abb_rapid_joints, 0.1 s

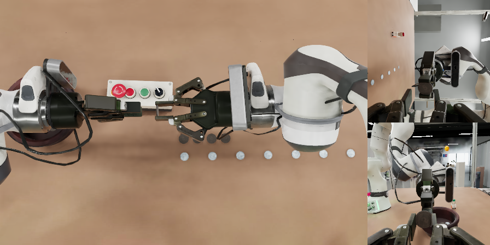R joints 25 11 0 -137 108 105 -149, 410 -77 255, -4 100 -6, 100 4 0, 28. L joints -15 19 -25 -129 -120 119 65, 411 -24 256, 4 -100 -4, 1 -4 100, 38. Camera 267 -113 892, 18 -2 -98, 2 -100 2
T_ROB_R: MoveAbsJ [24.8,11.5,-0.4,-136.7,107.5,104.6,-148.5], vmax, fine, tool0;
T_ROB_R: g_MoveTo 27.6;
T_ROB_L: MoveAbsJ [-15.3,18.6,-24.8,-128.9,-119.6,119.2,64.6], vmax, fine, tool0;
T_ROB_L: g_MoveTo 37.9;

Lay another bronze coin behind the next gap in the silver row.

T_ROB_R: MoveAbsJ [24.0,4.1,-2.3,-140.3,98.1,112.1,-142.4], vmax, fine, tool0;
T_ROB_R: g_MoveTo 0.0;
T_ROB_L: MoveAbsJ [-13.9,10.3,-23.6,-132.9,-109.0,124.7,53.8], vmax, fine, tool0;
T_ROB_L: g_MoveTo 37.7;
